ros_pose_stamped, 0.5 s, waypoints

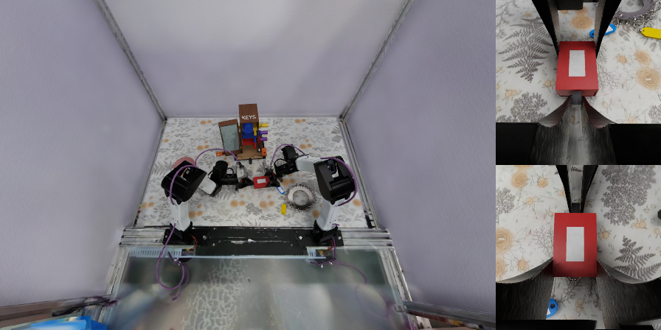R 283 -74 25, -13 85 -52, 99 15 -1, 55. L 272 5 25, 13 -95 -27, -99 -13 0, 12. Camera -173 -1 957, 51 2 -86, 1 -100 -2
right_pose: {position: {x: 0.2829, y: -0.0744, z: 0.0248}, orientation: {x: -0.571, y: -0.658, z: -0.318, w: 0.374}}
right_gripper: {position: 0.0549}
left_pose: {position: {x: 0.2720, y: 0.0052, z: 0.0245}, orientation: {x: 0.599, y: -0.524, z: 0.456, w: 0.398}}
left_gripper: {position: 0.0118}

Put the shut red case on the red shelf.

right_pose: {position: {x: 0.2905, y: -0.0693, z: 0.0450}, orientation: {x: -0.556, y: -0.664, z: -0.335, w: 0.371}}
right_gripper: {position: 0.0760}
left_pose: {position: {x: 0.2681, y: 0.0118, z: 0.0178}, orientation: {x: 0.610, y: -0.521, z: 0.448, w: 0.394}}
left_gripper: {position: 0.0000}
